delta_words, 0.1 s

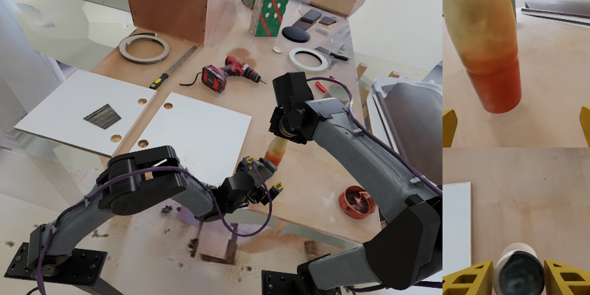R 249 483 469, 26 74 61, 92 -1 -38, 35. L 224 634 412, 72 15 68, 68 6 -73, 92. Camera 706, 10 78 62, 99 -13 0

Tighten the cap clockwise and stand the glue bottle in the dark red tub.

R right 6 up 34 near 4 tipaway 4 cw 1 tipright 2 close 15 L left 11 up 46 near 2 tipaway 1 ccw 4 tipright 7 open 1
